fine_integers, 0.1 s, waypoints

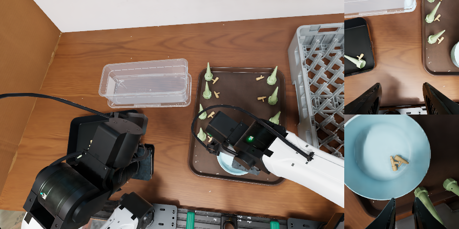R 196 -51 105, 23 -8 -97, 94 -23 24, 18. L 150 205 249, 50 -3 -87, -6 -100 0, 43. Camera 40 24 754, 37 22 -91, 10 -98 -19
19630,-5056,10471,23037,18072,1877,1822,15011,20544,24930,30201,-886,8027,4330

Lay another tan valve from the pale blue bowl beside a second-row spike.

18670,-4781,8935,25011,16160,2670,1936,15010,20545,24930,30228,-788,7961,4398
